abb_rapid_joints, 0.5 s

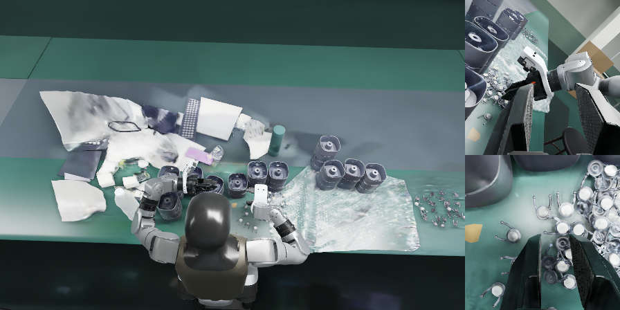R joints -18 -45 14 -30 112 51 -78, 251 -152 51, 52 0 -86, -4 -100 -2, 21. L joints -39 43 -3 -8 -76 66 -46, 254 17 218, 3 -100 -3, -77 -4 64, 32. Camera -197 -50 1141, 53 0 -85, 3 -100 2
T_ROB_R: MoveAbsJ [-17.9,-45.2,13.6,-30.2,111.7,50.7,-78.2], vmax, fine, tool0;
T_ROB_R: g_MoveTo 21.4;
T_ROB_L: MoveAbsJ [-39.2,43.1,-3.2,-7.9,-76.4,65.5,-45.6], vmax, fine, tool0;
T_ROB_L: g_MoveTo 32.2;

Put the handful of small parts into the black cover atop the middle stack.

T_ROB_R: MoveAbsJ [-22.4,-35.6,10.9,-22.6,112.3,58.5,-85.3], vmax, fine, tool0;
T_ROB_R: g_MoveTo 20.2;
T_ROB_L: MoveAbsJ [-45.9,38.8,-8.9,-5.7,-74.7,67.2,-45.1], vmax, fine, tool0;
T_ROB_L: g_MoveTo 30.8;
